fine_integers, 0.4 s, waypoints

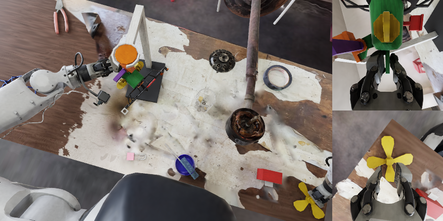R 229 -588 63, -41 -28 -87, -55 84 -1, 30. L 497 253 228, 60 -79 -16, 15 30 -94, 9. Camera 203 4 833, 27 7 -96, 26 -97 0
22908,-58768,6259,7522,-25233,2155,2992,49704,25264,22770,-3466,19953,-15319,869

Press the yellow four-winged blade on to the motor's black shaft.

22079,-59005,4217,7565,-25262,2060,3008,49703,25268,22772,-3468,19948,-15316,0
